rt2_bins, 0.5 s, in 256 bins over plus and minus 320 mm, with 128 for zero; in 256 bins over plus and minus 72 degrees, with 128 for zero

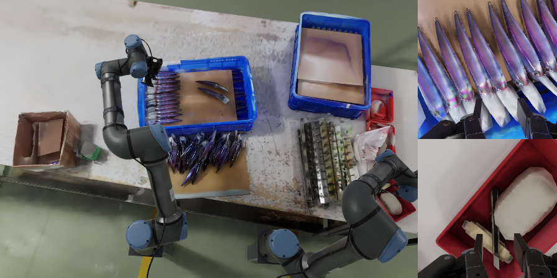R 293 -883 92, 0 1 -100, -95 31 0, 35. L 787 352 162, -5 -15 -99, -97 22 2, 40. Camera -122 2 1629, 38 2 -93, 6 -100 0

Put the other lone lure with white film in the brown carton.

0 128 128 128 128 128 128 153 129 35 119 120 128 113 141
